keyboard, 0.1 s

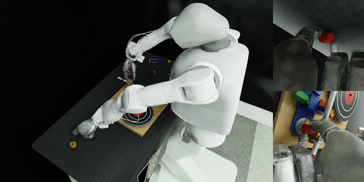R -17 984 1078, 38 73 -57, 60 -66 -45, 13, tips -39 -86 193, -37 -105 192, -21 -77 97, -3 -80 91, 17 -87 79. L -333 1073 707, -42 87 26, -54 -1 -84, 29, tips -44 82 195, -42 116 194, -20 80 101, 0 82 92, 19 85 84. Camera 1086, 1 71 70, 100 -1 0

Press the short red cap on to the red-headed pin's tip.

R> x13 L> z3
